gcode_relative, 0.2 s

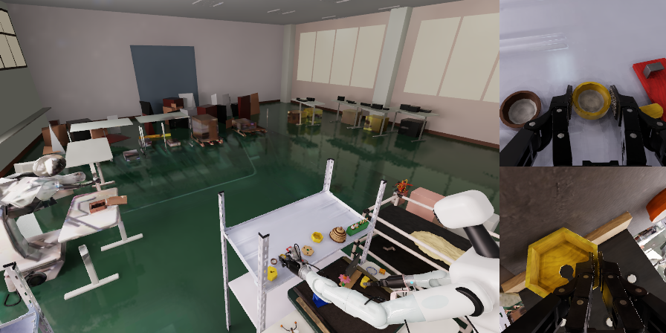R 478 -82 61, 68 48 -55, -18 84 51, 4. L 739 410 316, 92 -10 -38, -11 -99 -3, 37. Camera -117 1122 1421, 79 -45 -42, -49 -87 0

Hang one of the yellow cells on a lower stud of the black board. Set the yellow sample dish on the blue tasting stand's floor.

T1 G91 G1 X0.0 Y0.3 Z7.6 A-0.1 B-0.1 C0.1 S0.0
T2 G91 G1 X-1.7 Y-0.3 Z6.6 A0.1 B0.1 C-0.1 S0.0
